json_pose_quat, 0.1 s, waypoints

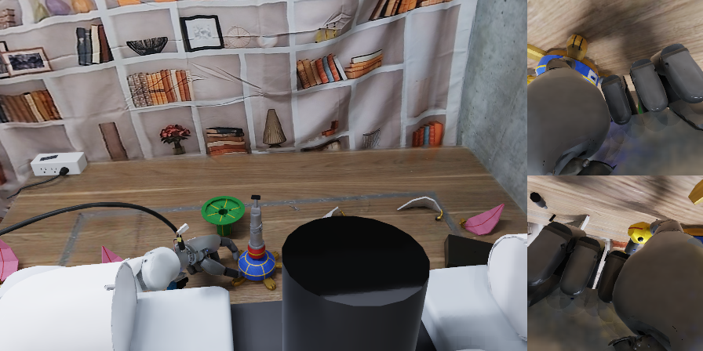R 480 -103 31, 52 40 -76, -85 21 -48, 22, tips -31 -156 225, -28 -186 227, -7 -148 128, 12 -151 122, 32 -151 116. L 502 67 24, -4 -57 -82, 99 11 -12, 44, tips -45 142 233, -45 195 233, -12 147 136, 10 150 133, 29 151 125. Camera -204 71 813, 80 -8 -59, -10 -99 0
{"right": {"position": [0.480, -0.103, 0.031], "rotation": [0.348, -0.626, 0.697, -0.028], "gripper": 0.022, "thumb": [-0.031, -0.156, 0.225], "index": [-0.028, -0.186, 0.227], "middle": [-0.007, -0.148, 0.128], "ring": [0.012, -0.151, 0.122], "little": [0.032, -0.151, 0.116]}, "left": {"position": [0.502, 0.067, 0.024], "rotation": [0.179, 0.622, 0.724, -0.239], "gripper": 0.044, "thumb": [-0.045, 0.142, 0.233], "index": [-0.045, 0.195, 0.233], "middle": [-0.012, 0.147, 0.136], "ring": [0.010, 0.150, 0.133], "little": [0.029, 0.151, 0.125]}}

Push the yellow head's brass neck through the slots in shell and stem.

{"right": {"position": [0.480, -0.099, 0.031], "rotation": [0.349, -0.630, 0.694, -0.024], "gripper": 0.000, "thumb": [-0.031, -0.156, 0.226], "index": [-0.028, -0.185, 0.226]}, "left": {"gripper": 0.046, "thumb": [-0.044, 0.143, 0.232], "index": [-0.044, 0.194, 0.232]}}
